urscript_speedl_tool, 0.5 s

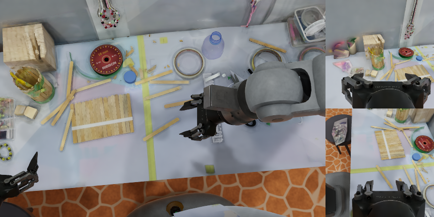R 45 870 224, -49 87 6, 2 -6 100, 55. L -324 822 147, 5 57 82, 100 0 -6, 102. Camera 1004, 0 96 28, 100 0 0

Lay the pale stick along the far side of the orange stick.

speedl(in_tool([0.082, -0.019, 0.120, 0.31, -0.54, -0.78]), a=5) # right
rq_move(159) # right
speedl(in_tool([0.000, 0.000, 0.000, 0.00, 0.00, 0.00]), a=5) # left
rq_move(0) # left
